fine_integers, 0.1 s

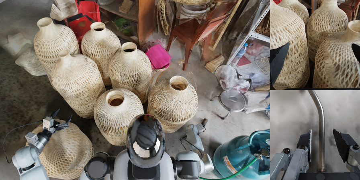R 401 -576 27, 23 -48 -85, -90 -43 0, 35. L 296 461 725, 90 -34 -26, -35 -94 0, 92. Camera -103 31 1614, 53 1 -85, 1 -100 -1
40148,-57590,2702,23416,-14689,6694,3455,29571,46102,72536,22904,-4155,17635,9220

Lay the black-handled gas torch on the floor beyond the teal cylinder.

40287,-57755,2291,23389,-14703,6717,3600,29571,46102,72536,22904,-4155,17635,9220
